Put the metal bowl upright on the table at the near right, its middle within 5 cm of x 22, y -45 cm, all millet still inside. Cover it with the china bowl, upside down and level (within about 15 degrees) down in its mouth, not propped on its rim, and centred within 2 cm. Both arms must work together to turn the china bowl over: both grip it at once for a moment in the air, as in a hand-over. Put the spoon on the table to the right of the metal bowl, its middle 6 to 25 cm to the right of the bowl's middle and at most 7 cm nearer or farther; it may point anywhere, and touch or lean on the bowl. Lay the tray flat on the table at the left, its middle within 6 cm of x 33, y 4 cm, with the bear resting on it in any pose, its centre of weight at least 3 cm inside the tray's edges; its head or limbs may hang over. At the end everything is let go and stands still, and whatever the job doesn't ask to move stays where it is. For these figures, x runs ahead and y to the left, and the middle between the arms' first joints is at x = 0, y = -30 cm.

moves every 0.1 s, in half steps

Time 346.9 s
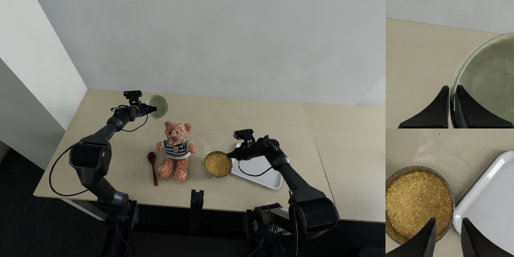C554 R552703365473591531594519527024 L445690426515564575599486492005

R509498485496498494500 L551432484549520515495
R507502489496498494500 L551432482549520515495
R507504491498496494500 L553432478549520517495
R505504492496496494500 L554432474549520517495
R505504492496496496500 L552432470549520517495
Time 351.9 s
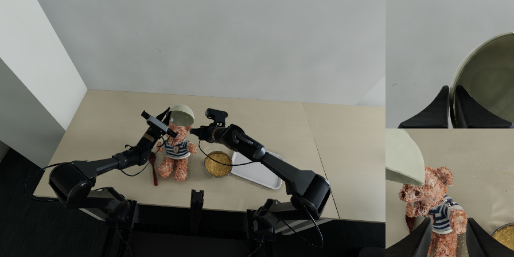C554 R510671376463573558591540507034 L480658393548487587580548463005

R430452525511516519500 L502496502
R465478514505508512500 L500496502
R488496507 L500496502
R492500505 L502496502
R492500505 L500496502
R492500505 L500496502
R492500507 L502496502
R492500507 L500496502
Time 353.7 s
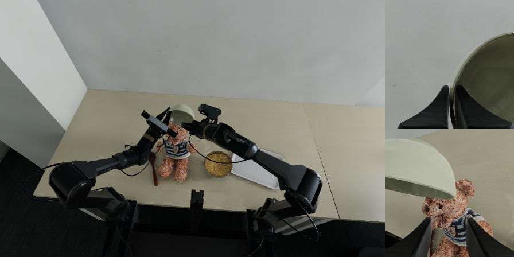C554 R504667378462568562589546504034 L480657393548486587580547463005

hold
hold
hold
hold
hold
R499506508
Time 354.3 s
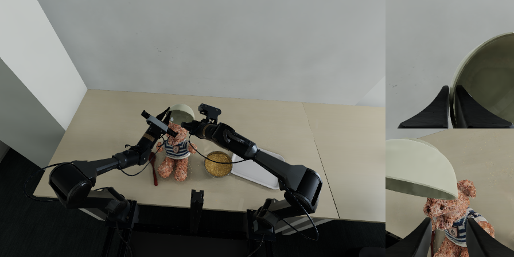C554 R503667378461568562588547504034 L480657393548486587580547463005

R499510514
R496520526496500500500
R494524534
R494518526
R492512523
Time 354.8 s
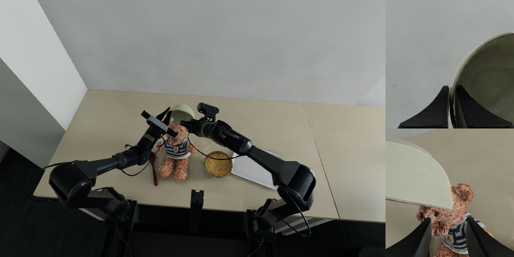C554 R502672383462570561589545503034 L480657393548486587580547463005

R491508521498498502500
R492508523
R495504516
R495502512
R495500512
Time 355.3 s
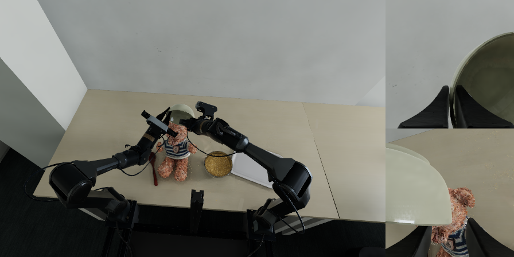C554 R501674386462570560589545503034 L480657393548486587580547463005

R493502515
R493504515
R493504515
R497500510
R498496506
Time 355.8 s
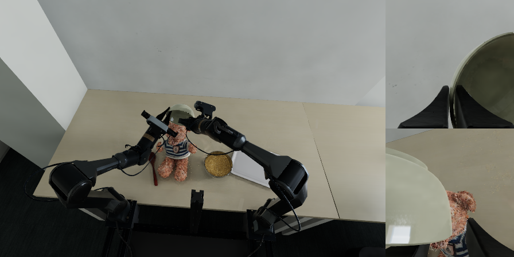C554 R500676389462570560589545503034 L480657393548486587580547463005

R498494504
R498492502
R498492502
R500494502
R500494502
R500494502
R500494502
R500494502
R500494502
R498496500
hold
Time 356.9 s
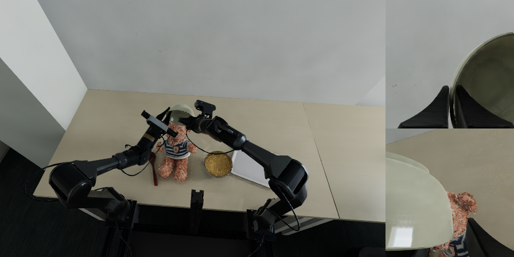C554 R500676389461570560589546503034 L480657393548486587580547463005

hold
hold
R500498500500500500467
R500498500500500500467
R500500500500500500482
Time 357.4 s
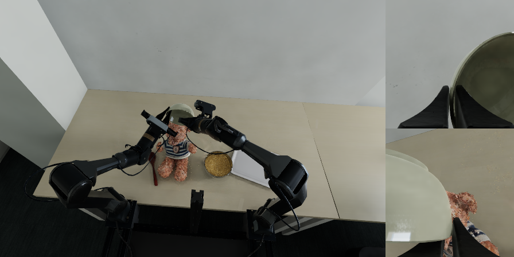C554 R500676389462570560589546504006 L480657394548486587580547464005

R500498500500500502495
R500498500500500502495
R500498500500500502495
hold
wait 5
L502502500500500500540
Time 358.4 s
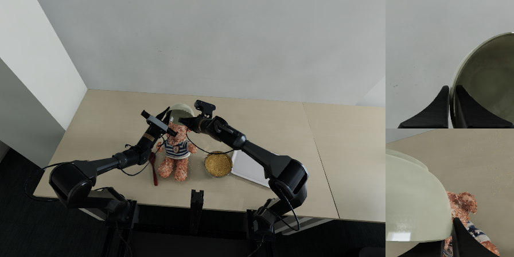C554 R500676389461570560589546504006 L480657394548485587580547464011

L502502500500500500540
L502504500500500502534
R498492502 L502510500496500504514
R498492502 L502512500
R498494500 L502514502
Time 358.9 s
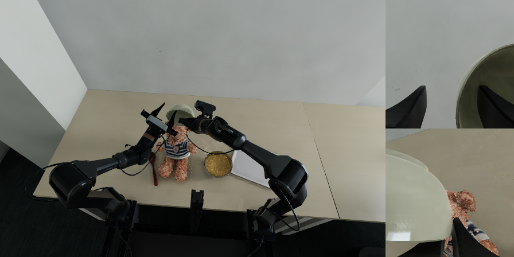C554 R500677389461571559589546503006 L480655393547483586581547465049

R498492500 L502516502496500504500
R498494502 L502516502496500504500
R498494502 L500516502496500504500
R498492500 L500518502494500504500
R500492506 L498520498494500504500
R503492512 L497520492494500506500
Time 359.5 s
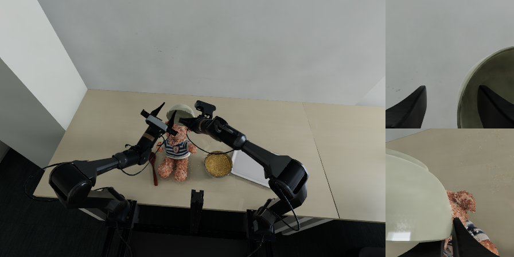C554 R501677389462571559589546503006 L480654393547482586581546465049

R512488525 L491524481494500506500
R517484537 L484528469494500506500
R525486544508498499495 L490540465493502515500
R531490544512496497495 L496548464493504520500
R542504533524492492495 L512566465492510531500
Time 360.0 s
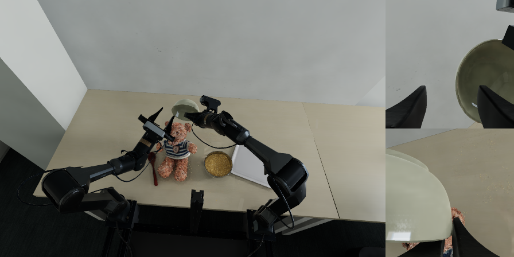C554 R507676396462569561589545504006 L478657387550483585579550464049

R554522520531488488495 L524582466489514541500
R563532508537484485495 L534592466489516549500
R567528507541482485495 L536594465489518551500
R545510507533486490495 L524574474493512539500
R542510501533484490495 L522574476493514539500
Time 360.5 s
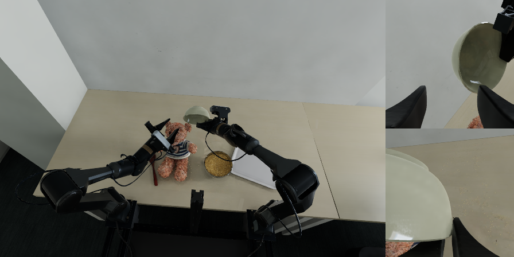C554 R519686398463561570592535519006 L484668380560498580561566455049

R546518497535480488495 L524580474491516543500
R536512496529482490495 L519574479490512537500
R535520488529478490495 L518582477491514541500
R537524479529474488495 L520588475491514543500
R529518480526478492495 L516578477490512537500
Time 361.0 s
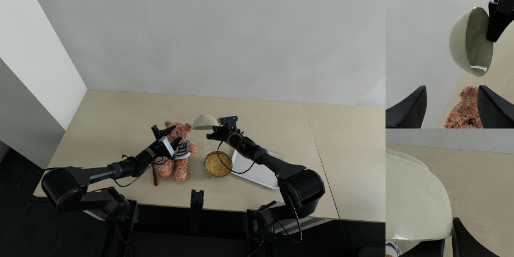C554 R529693396458551575591522536006 L488678376567512574541576450049

R526524470522476493495 L516582477491514539500
R528528464521472491495 L514584475491514541500
R524524464519474491495 L512578477491514539500
R521528454519470491495 L512578475491516539500
R521526450517470491495 L510576477491514539500
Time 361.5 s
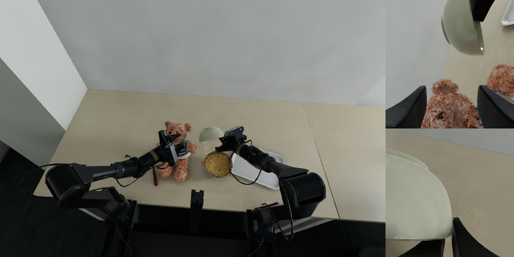C554 R536700388448546573584512552006 L492689372569528567521581445049

R521528450518472493495 L510572477492514537500
R510518465512480495495 L505556486494510528500
R508516469508484495495 L501550488494508524500
R508516471506486496495 L501546488494508522500
R510518469506486496495 L503546488496508522500
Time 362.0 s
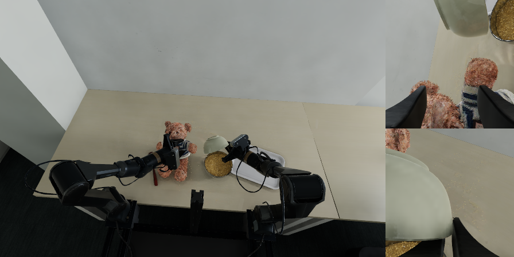C554 R540704381441543569577504563006 L493696369569538562506582443049

R508518471504486496495 L501544488495508520500
R504516476504488498495 L499540490495506518500
R503514480502490498495 L497536490493506517500
R503512480502492498495 L497536490495506516500
R503512482502492498495 L497536490495504516500
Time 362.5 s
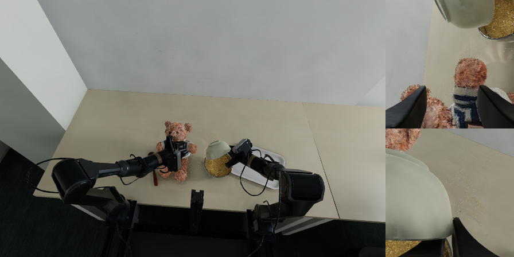C554 R542706377438542567573500568006 L494698368569542559499582443049

R503514480500492500495 L497536492493504517500
R503512484500492500495 L495534492493502517500
R499510488 L494532494493502513500
R495506490 L494528494495502512500
R495506492 L494526494495500510500
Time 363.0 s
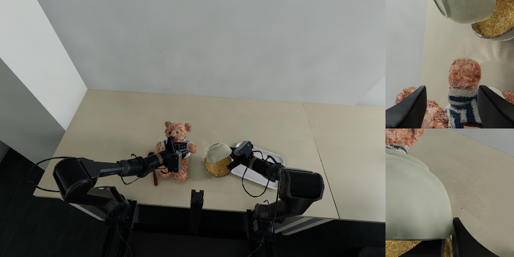C554 R542707376437542565571498570006 L495700367569544558495582443049

R496506494 L492526495495500510500
R496506494 L492526497495500508500
R496506494 L492526497495500508500
R496506494 L492524497495500508500
R496506494 L492524497495498508500
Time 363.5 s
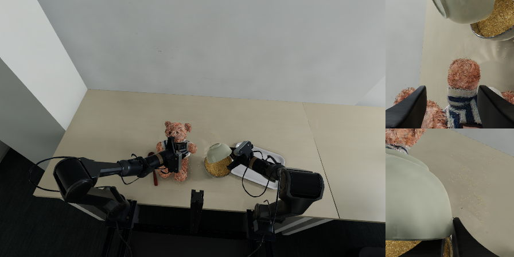C554 R542707376436542565571498571006 L495700367569544557495582443049

R496504494 L492522497495498508500
R498504494 L492524497495500508500
R498502496 L492524497495500508500
R498502498 L492524497495500508500
L492524497495500508500
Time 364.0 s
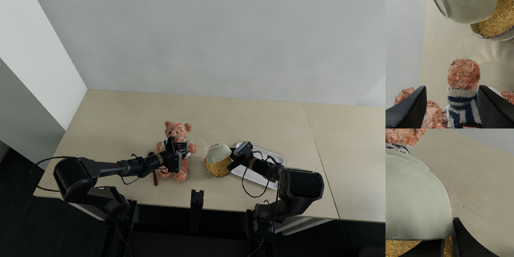C554 R542707375436542565571499571006 L495700367569544557495582443049

L490524497495498508500
L490522497495498508500
L492524497495500508500
L492524497495500508500
L492524497495500508500
